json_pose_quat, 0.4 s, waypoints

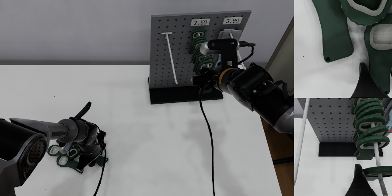R 412 -163 320, 67 5 -74, 9 -100 0, 45. L 286 195 13, -1 1 -100, 89 -46 -2, 36. Camera 7 23 844, 53 -1 -84, -1 -100 1
{"right": {"position": [0.412, -0.163, 0.320], "rotation": [0.013, -0.932, -0.041, -0.361], "gripper": 0.045}, "left": {"position": [0.286, 0.195, 0.013], "rotation": [0.006, -0.854, -0.520, 0.005], "gripper": 0.036}}

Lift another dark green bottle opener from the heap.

{"right": {"position": [0.450, -0.158, 0.318], "rotation": [0.017, -0.929, -0.041, -0.368], "gripper": 0.058}, "left": {"position": [0.282, 0.195, 0.037], "rotation": [0.010, -0.864, -0.503, 0.009], "gripper": 0.017}}
